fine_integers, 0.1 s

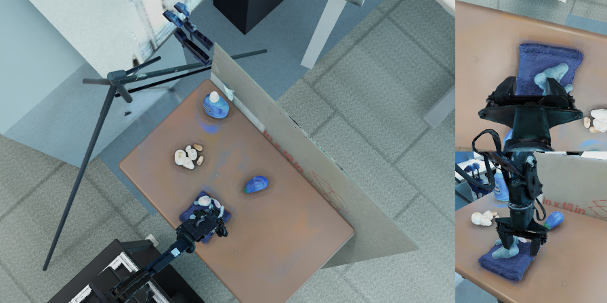R 272 -13 46, 3 0 -100, -19 98 -1, 45. Camera 290 -56 1185, 12 13 -98, 72 -69 0
27172,-1300,4570,-2970,30964,-54,4469

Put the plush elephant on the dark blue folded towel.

26956,-1186,6119,-2768,31137,-50,4562
